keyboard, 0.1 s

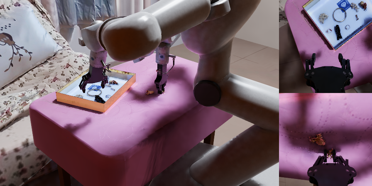R 95 691 1311, 0 100 0, 50 0 87, 16. L -174 572 1112, -20 90 38, 88 0 47, 69. Camera 704, 0 47 88, 100 0 0

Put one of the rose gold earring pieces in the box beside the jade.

R> d2 r12 x7
